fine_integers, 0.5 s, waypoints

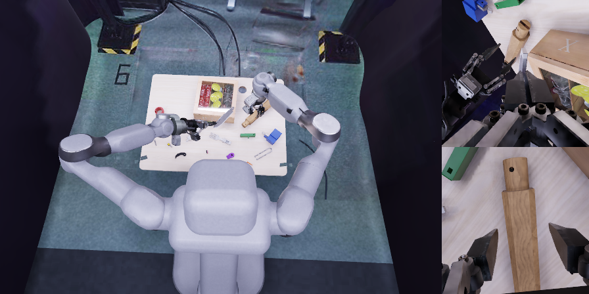R 574 -159 75, -1 2 -100, 70 72 0, 55. L 470 46 164, 32 -76 -56, 41 65 -64, 4. Camera -40 0 1374, 30 1 -95, 4 -100 0
57363,-15899,7519,-11771,-28933,-143,5481,47012,4633,16391,3410,23922,-10943,371

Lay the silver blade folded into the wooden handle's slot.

58765,-17577,8354,-11298,-27163,-1175,5623,44688,-1012,14520,1126,23470,-9055,0
